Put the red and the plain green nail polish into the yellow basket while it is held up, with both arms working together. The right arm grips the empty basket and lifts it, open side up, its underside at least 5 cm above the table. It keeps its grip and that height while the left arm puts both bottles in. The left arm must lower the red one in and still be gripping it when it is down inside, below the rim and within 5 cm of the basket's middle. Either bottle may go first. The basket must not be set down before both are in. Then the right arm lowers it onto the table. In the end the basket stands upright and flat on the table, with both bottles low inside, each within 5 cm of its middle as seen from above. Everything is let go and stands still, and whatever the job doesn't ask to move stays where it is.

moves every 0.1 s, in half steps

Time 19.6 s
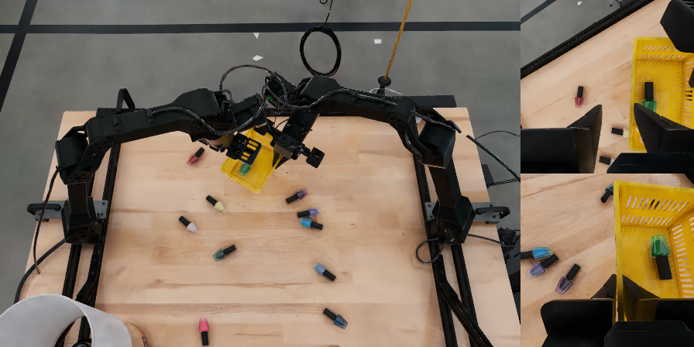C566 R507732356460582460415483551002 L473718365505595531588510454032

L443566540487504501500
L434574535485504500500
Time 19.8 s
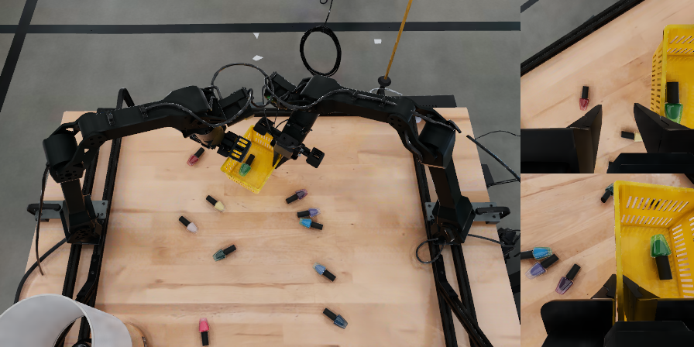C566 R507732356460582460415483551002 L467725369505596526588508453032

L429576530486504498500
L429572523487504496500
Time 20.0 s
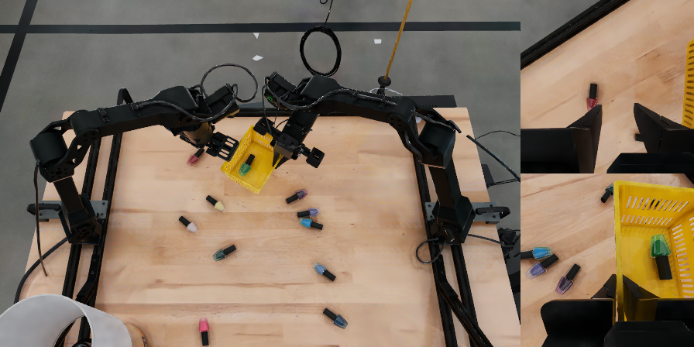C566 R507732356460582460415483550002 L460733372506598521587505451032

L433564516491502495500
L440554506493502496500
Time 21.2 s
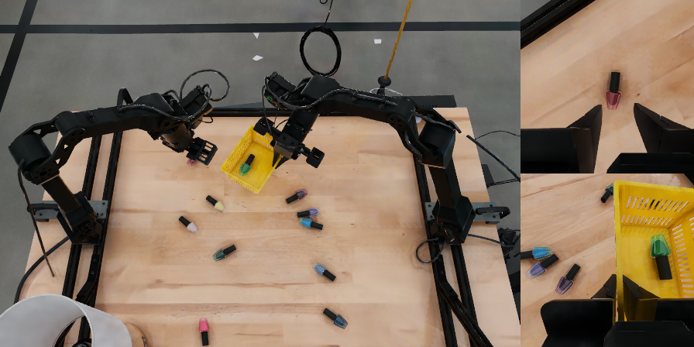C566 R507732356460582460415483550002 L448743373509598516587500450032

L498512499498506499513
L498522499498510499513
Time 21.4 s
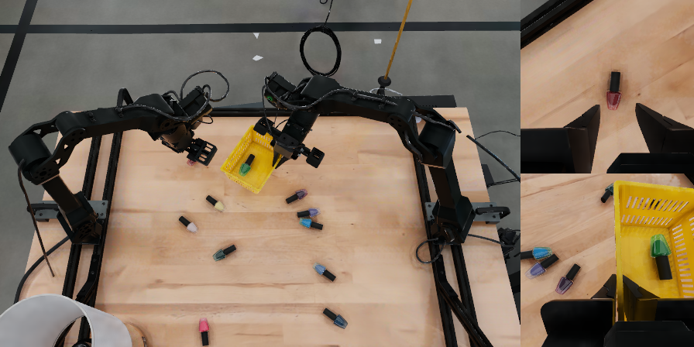C566 R507732356460582460415483550002 L448744373510598516585500448040

L498526501500512500509
L500526500500510500500
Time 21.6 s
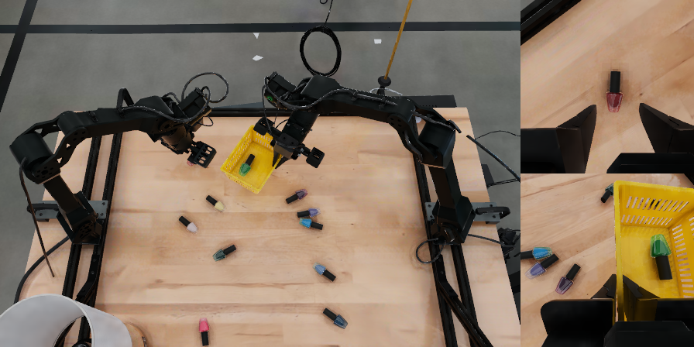C566 R507732356460582460415483550002 L448746373511598515584499446045

L500528500500510500500
L500528500500510500500
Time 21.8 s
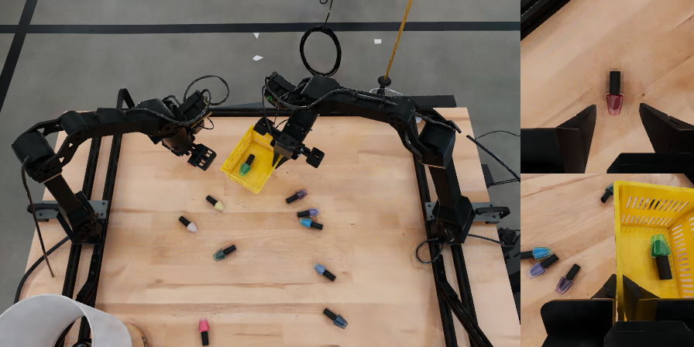C566 R507732356460582460415483550002 L448749373511598515581499442045

L499528502500508500500
L501526502
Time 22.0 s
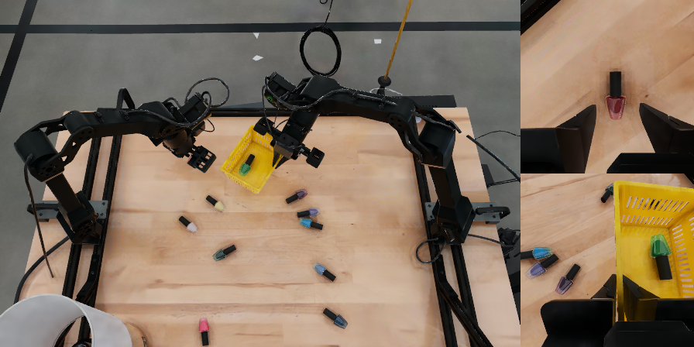C566 R507732356460582460415483550002 L448752373512598515580499440045

L501526502
L503526503
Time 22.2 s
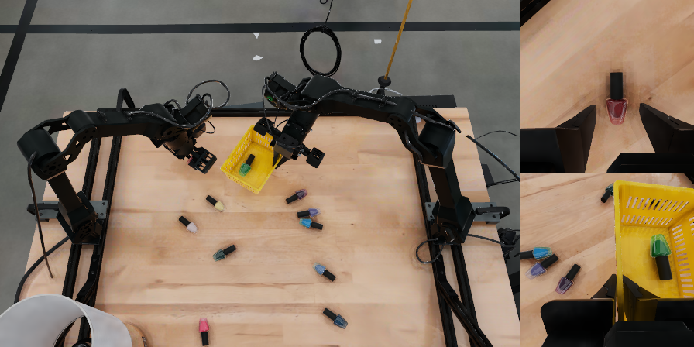C566 R507732356460582460415483550002 L448754374512598515580499440045

L503522503
L504518501
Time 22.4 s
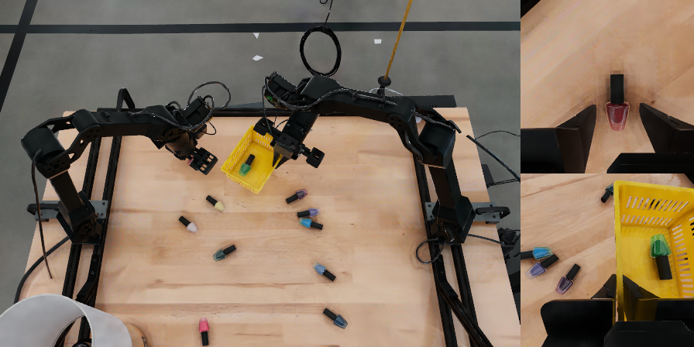C566 R507732356460582460415483550002 L449756374512598515580499440045

L502510501500502500460
L500504500500500500460
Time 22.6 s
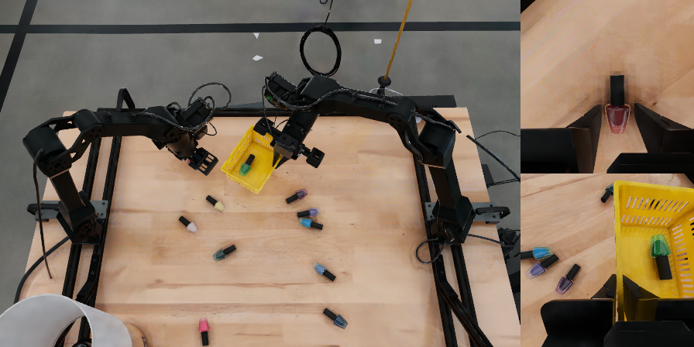C566 R507732356460582460415483550002 L449757374512598515580499440030

L500500500498500499467
L500502500498500499475
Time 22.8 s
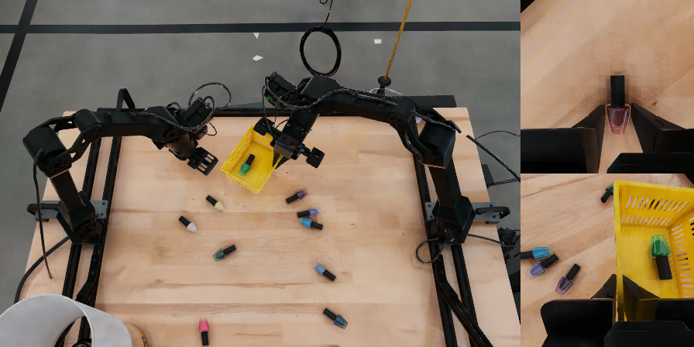C566 R507732356460582460415483550002 L449757374512598514580499439026

L500500500500500500475
L498500499500500500475
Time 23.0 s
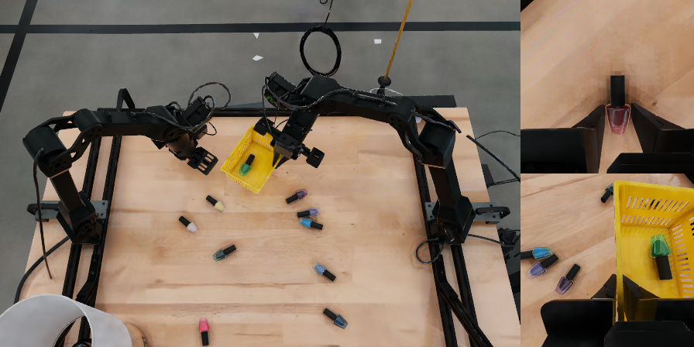C566 R507732356460582460415483550002 L449757374512598514580499440026

L499490498
L497478495
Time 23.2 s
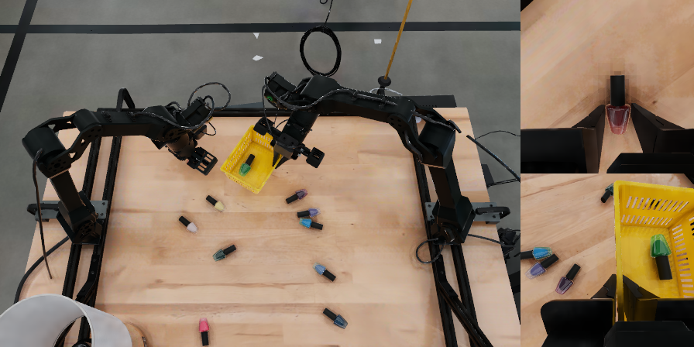C566 R507732356460582460415483550002 L448756374512598514580499440026

L497470497
L499470498
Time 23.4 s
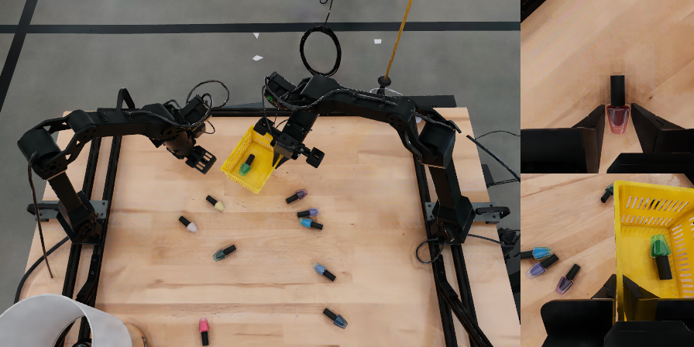C566 R507732356460582460415483550002 L448754373512598514580499439026

L497470497
L497470497
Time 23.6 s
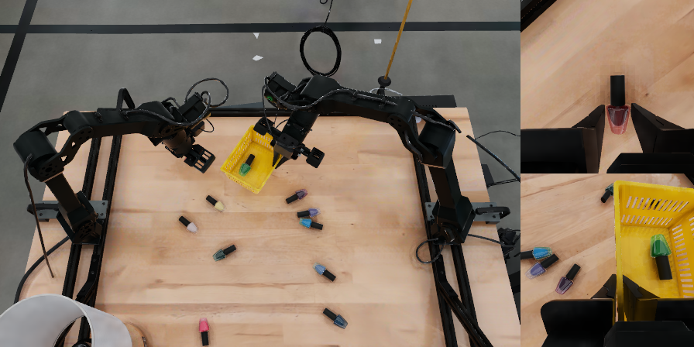C566 R507732356460582460415483550002 L448751373512598514579499439026

L497470497
L499470498
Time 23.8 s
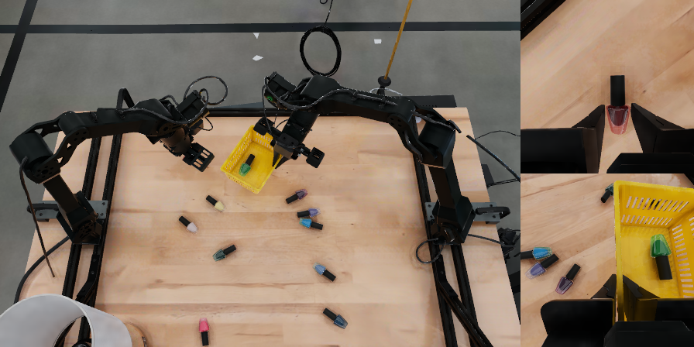C566 R507732356460582460415483550002 L447748373512598514579499439026

L497470497
L499470496
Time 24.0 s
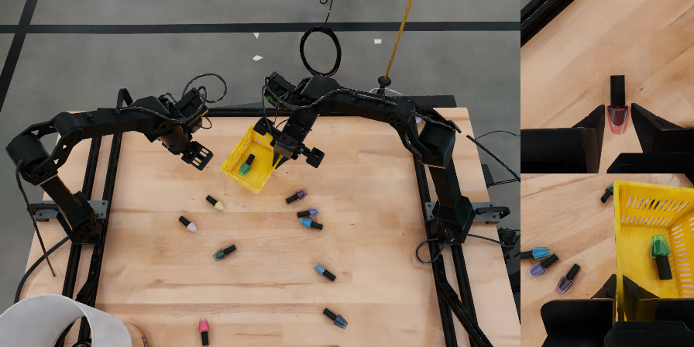C566 R507732356460582460415483550002 L447745372512598514579499439026

L501480498
L500492500
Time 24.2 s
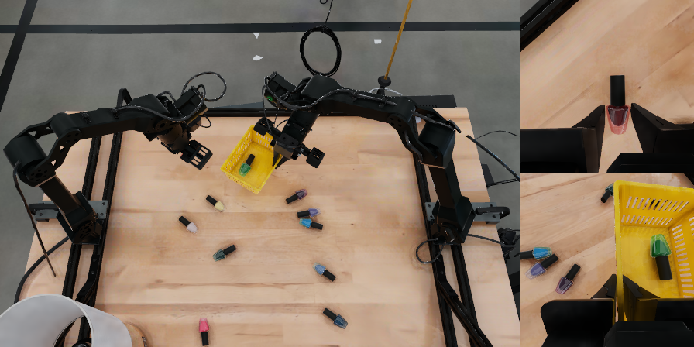C566 R507732356460582460415483550002 L447744372512598514579499439026

hold
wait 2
L512490501
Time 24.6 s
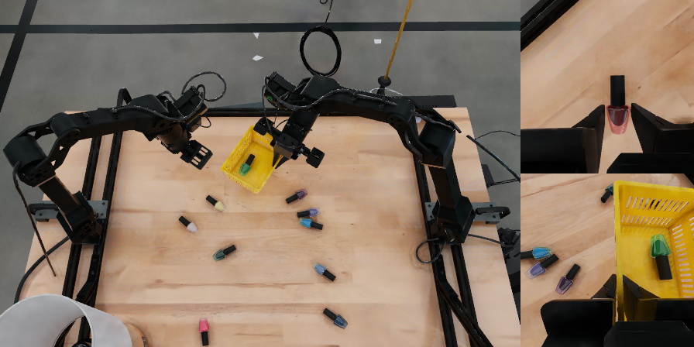C566 R507732356460582460415483550002 L447743372512598514579499439026

L538468496502498494490
L571438491503498488490
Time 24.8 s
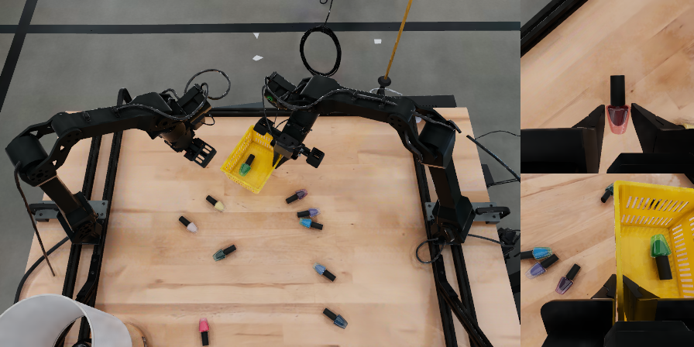C566 R507732356460582460415483550002 L452739372515598515580497440026

L595412480505496483490
L604396465503496482490
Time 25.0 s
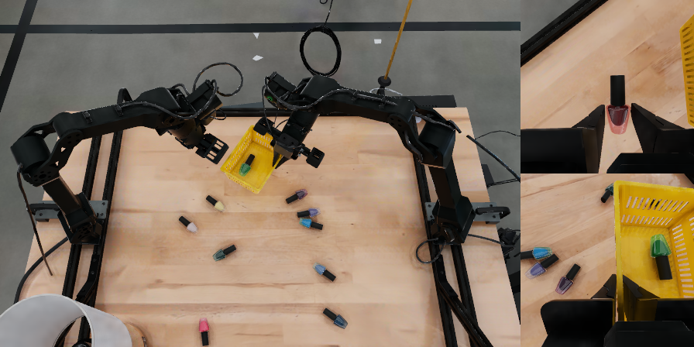C566 R507732356460582460415483550002 L462730369520596517580493441026

L601392452502498480490
L584400447499498481490
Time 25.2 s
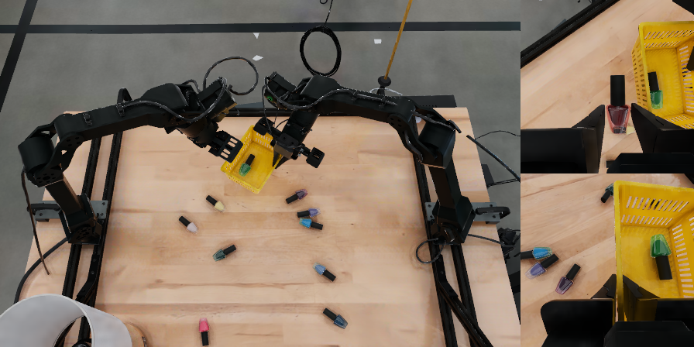C566 R507732356460582460415483550002 L472719364527595517580488441026

L564420452498498485490
L536452469498498491490
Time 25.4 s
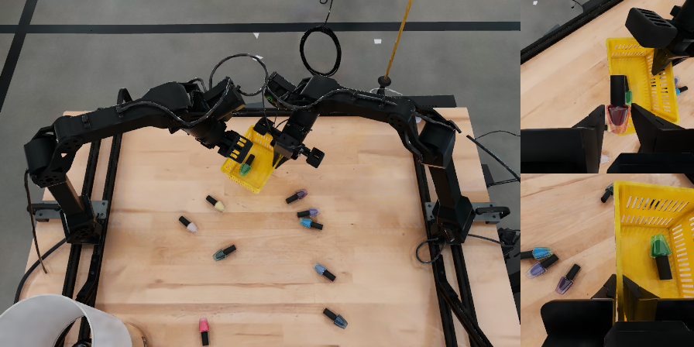C566 R507732356460582460415483550002 L478712360531593517580484442026

L516480488
L502498499
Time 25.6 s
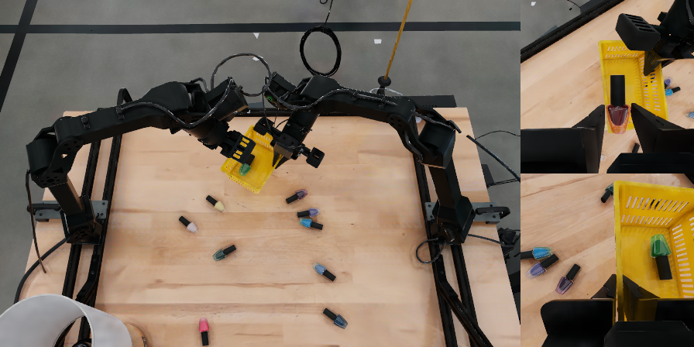C566 R507732356460582460415483550002 L479711359532593517580483442026

hold
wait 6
L510504495
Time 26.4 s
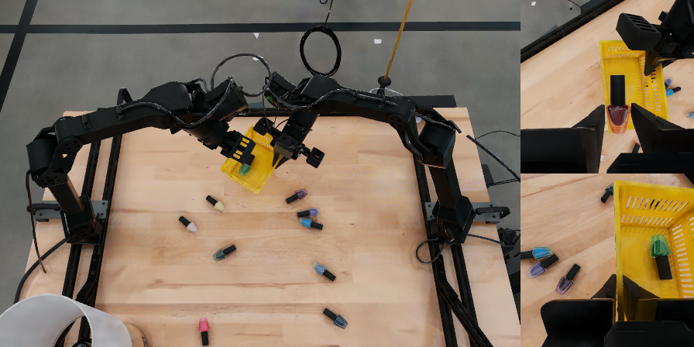C566 R507732356460582460415483550002 L479711359532593517580483442026

L519510491
L524512488
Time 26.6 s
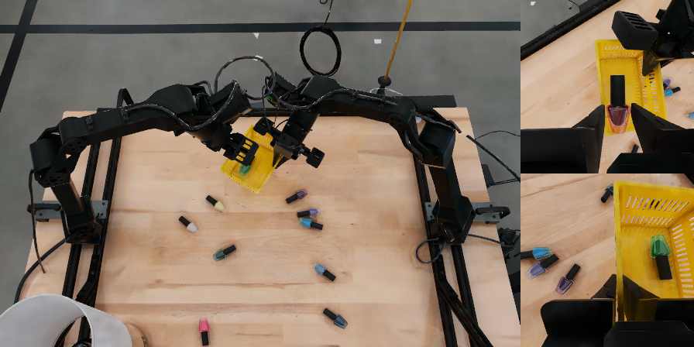C566 R507732356460582460415483550002 L481712358532593517580483442026

L526512489
L526512491
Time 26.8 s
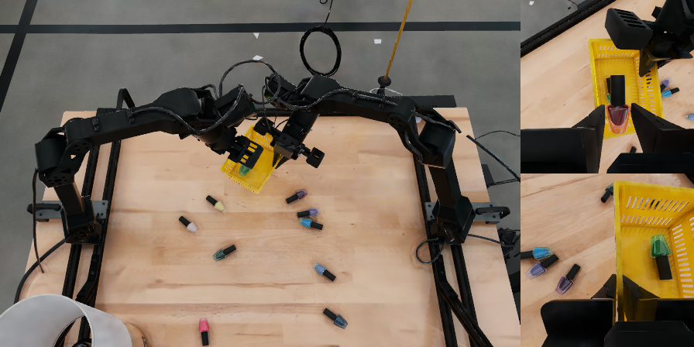C566 R507732356460582460415483550002 L483713357532593517580483442026

L524512490
L524512490
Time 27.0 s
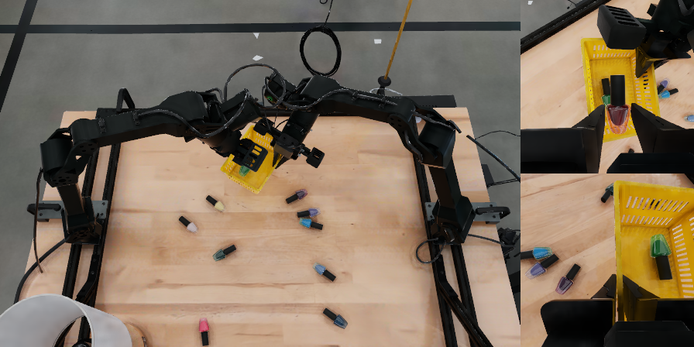C566 R507732356460582460415483550002 L486715356532593517580483442026

L526512489
L526510489
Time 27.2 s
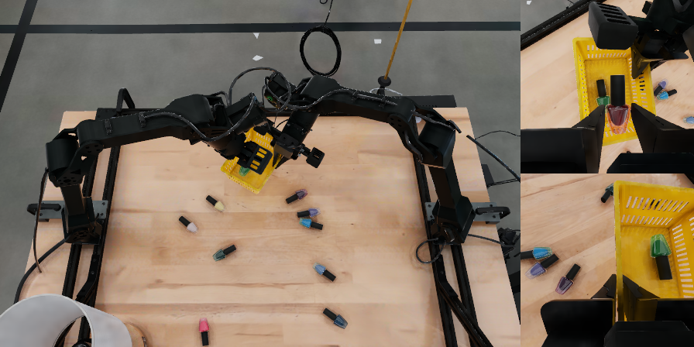C566 R507732356460582460415483550002 L488716355532593517580483442026

L524510490
L524512490
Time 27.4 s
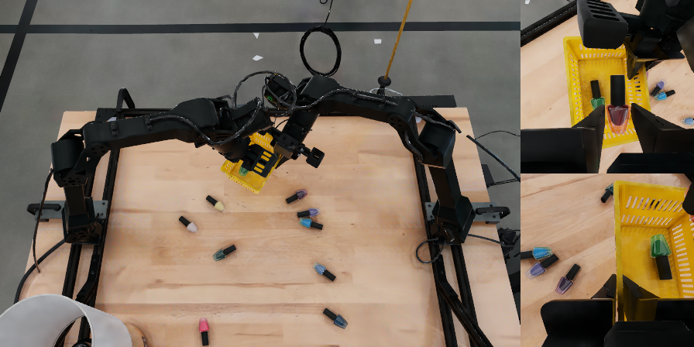C566 R507732356460582460415483550002 L491717353532593517580483442026

L524514490
L521518492
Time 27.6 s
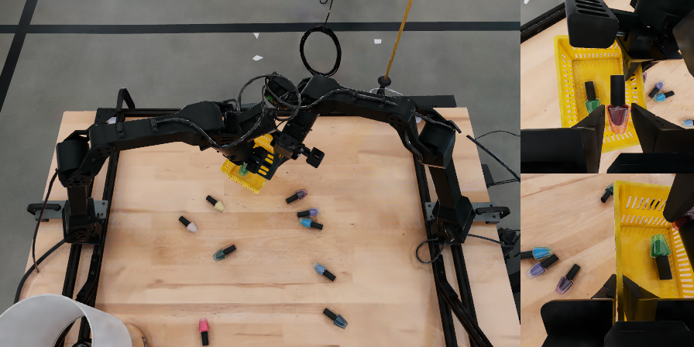C566 R507732356460582460415483550002 L493719352532593517580483442026

L516522494
L507526498
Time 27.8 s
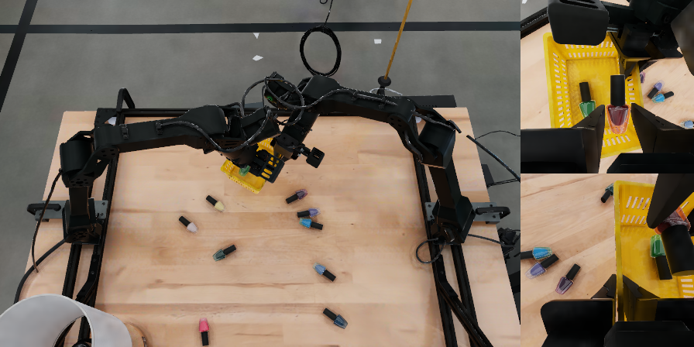C566 R507732356460582460415483550002 L494721352532593517580483442026

L502530499
L500530500
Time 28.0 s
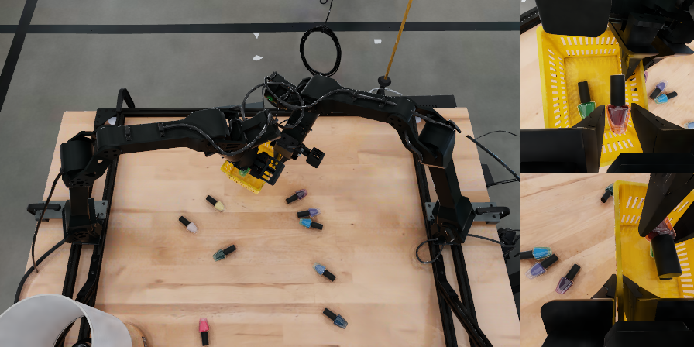C566 R507732356460582460415483550002 L494724352532593517580483442026

L498530499
L500530500
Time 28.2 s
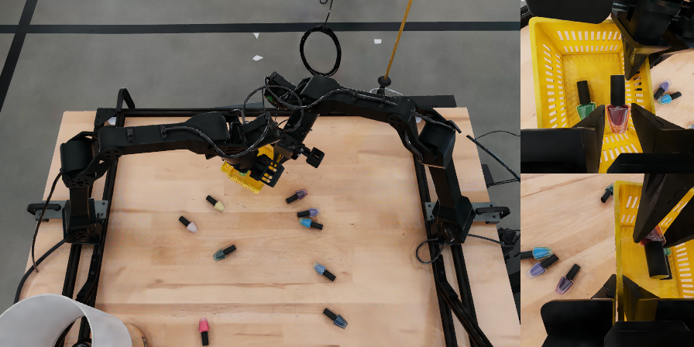C566 R507732356460582460415483550002 L494727352532593517580483442026

L500530500
L500530500
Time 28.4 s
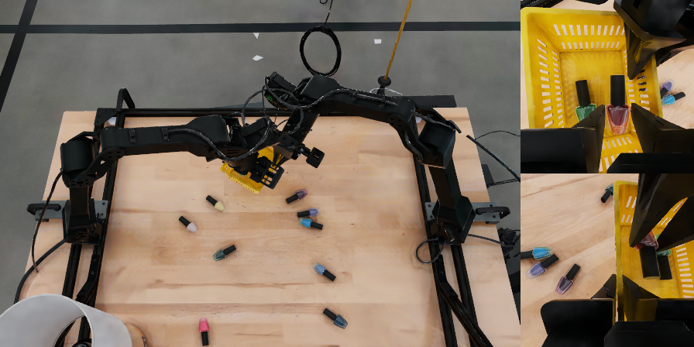C566 R507732356460582460415483550002 L494730352532593517580483442026

L498530499
L500526500
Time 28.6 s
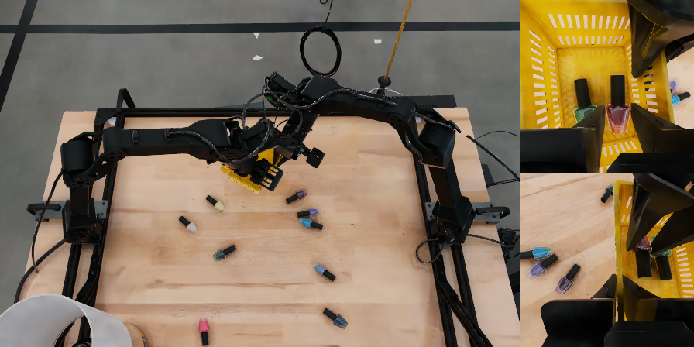C566 R507732356460582460415483550002 L494733352532593517580483442026

L500522500
L500512500500500500514
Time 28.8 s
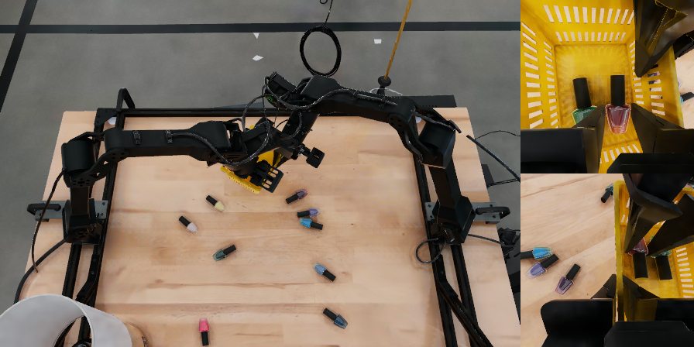C566 R507732356460582460415483550002 L494734352532593517580483442026

L500504500500500500507
L500500500500498500505
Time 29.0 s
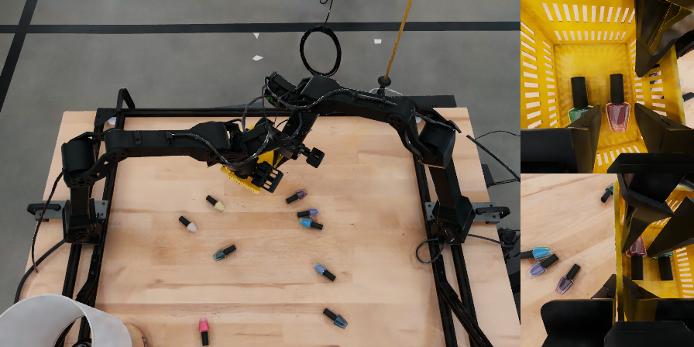C566 R507732356460582460415483550002 L494735352532593517580483442033

hold
hold
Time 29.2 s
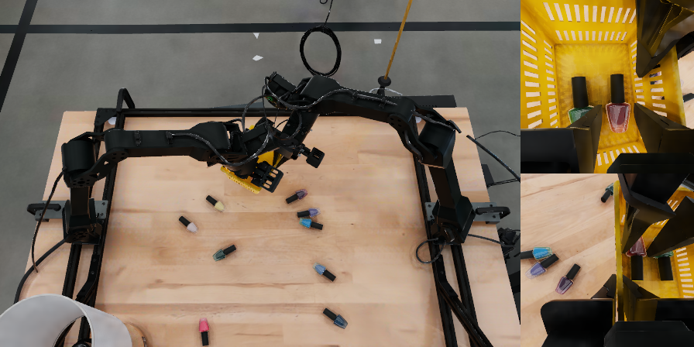C566 R507732356460582460415483550002 L494735352532593517580483443032

hold
hold
L500490500
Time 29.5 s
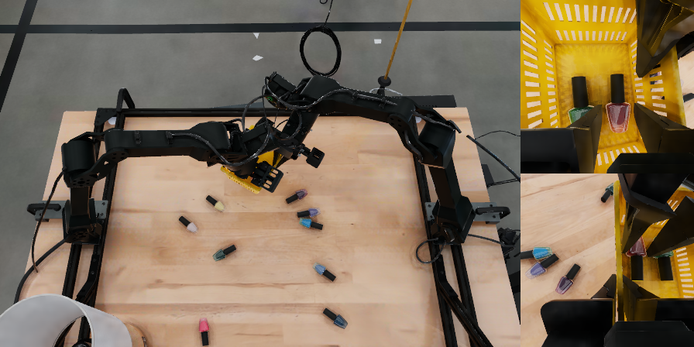C566 R507732356460582460415483550002 L494734352532593517580483443032

L500478500
L500472500
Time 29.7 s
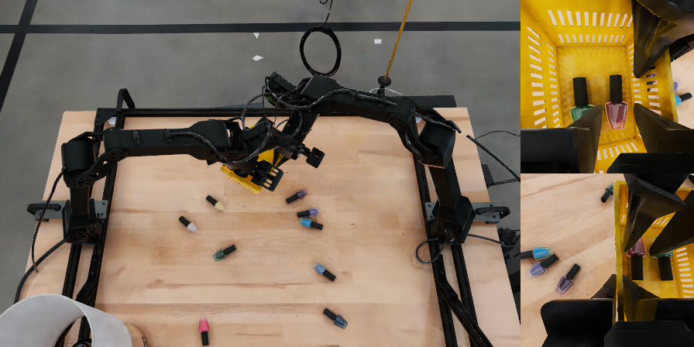C566 R507732356460582460415483550002 L494732352532593517580483443032

L500470500
L500472500
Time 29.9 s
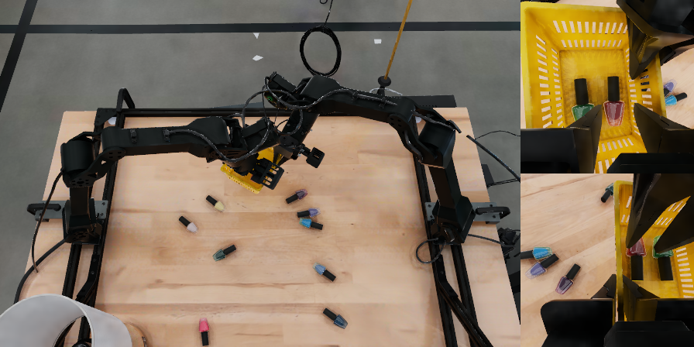C566 R507732356460582460415483550002 L494729352532593517580483443032

L500470500
L502472501
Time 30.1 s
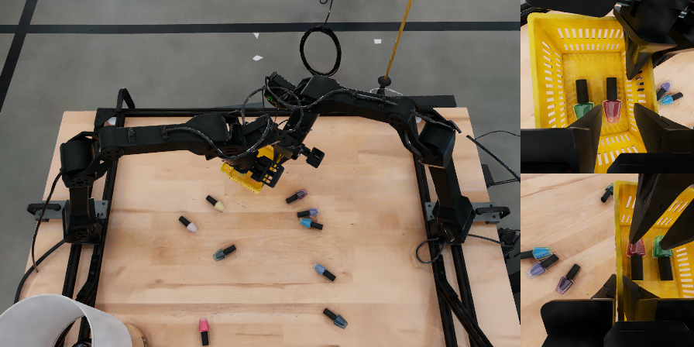C566 R507732356460582460415483550002 L494726352532593517580483443032

L500470500
L500472500
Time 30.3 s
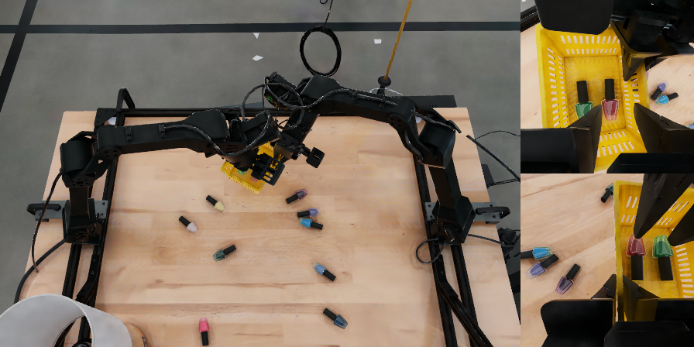C566 R507732356460582460415483550002 L494723352532593517580483443032

L500472500
L502472501
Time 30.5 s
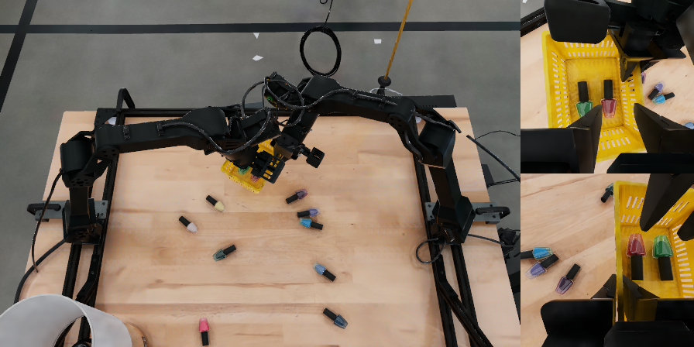C566 R507732356460582460415483550002 L494721352532593517580483442032

L500472500
L500482500
